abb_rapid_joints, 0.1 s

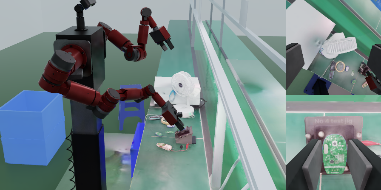R joints 147 -118 8 28 16 -59 -107, 556 -62 86, 64 1 -77, 1 -100 -1, 29. L joints -148 -117 94 -116 37 138 -21, 462 406 431, 56 3 -83, 49 -81 31, 78. Camera 516 -1774 893, -10 93 -34, 99 10 0
T_ROB_R: MoveAbsJ [147.4,-118.3,8.5,27.9,16.4,-58.7,-106.6], vmax, fine, tool0;
T_ROB_R: g_MoveTo 29.0;
T_ROB_L: MoveAbsJ [-148.3,-116.7,93.7,-116.3,37.4,138.3,-21.4], vmax, fine, tool0;
T_ROB_L: g_MoveTo 77.8;

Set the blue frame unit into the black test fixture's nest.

T_ROB_R: MoveAbsJ [147.3,-118.9,7.9,26.1,16.7,-57.3,-106.8], vmax, fine, tool0;
T_ROB_R: g_MoveTo 25.3;
T_ROB_L: g_MoveTo 77.6;
